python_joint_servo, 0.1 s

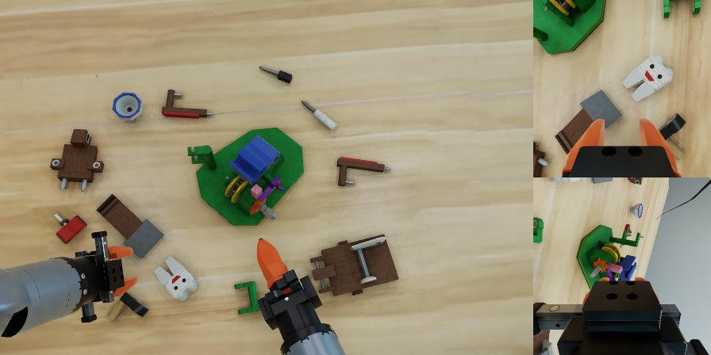R joints 87 114 -51 -11 -59 -49, 227 -6 135, 86 28 -42, 35 24 90, 31. L joints -40 88 -47 25 -4 47, 230 187 98, 25 -32 -91, -97 -7 -24, 31. Camera 138 1 756, 30 -2 -95, -8 -100 0
right.servo_j([1.525, 1.995, -0.886, -0.195, -1.024, -0.862])
right.gripper.move(0.031)
left.servo_j([-0.698, 1.537, -0.820, 0.431, -0.070, 0.818])
left.gripper.move(0.031)

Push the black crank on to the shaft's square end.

right.servo_j([1.545, 1.989, -0.936, -0.108, -1.030, -0.890])
right.gripper.move(0.030)
left.servo_j([-0.698, 1.550, -0.833, 0.463, -0.080, 0.875])
left.gripper.move(0.032)
